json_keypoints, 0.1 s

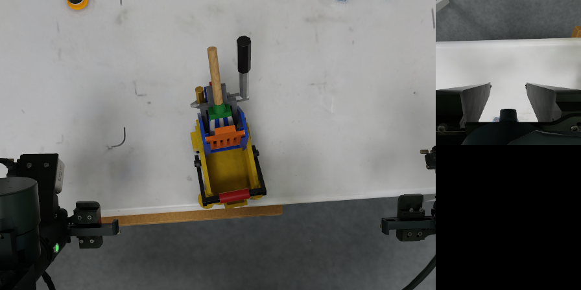R 318 -257 152, 42 1 -91, -1 100 0, 49. L 319 242 151, 42 0 -91, 1 100 0, 49. Camera 261 33 759, 24 -1 -97, -2 -100 0
{"right": {"points": [267.8, -257.5, 261.3, 318.9, -291.0, 152.4, 317.9, -222.0, 152.5]}, "left": {"points": [268.7, 242.2, 259.4, 319.7, 276.6, 150.7, 319.1, 207.2, 150.6]}}

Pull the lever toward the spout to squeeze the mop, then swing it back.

{"done": true}
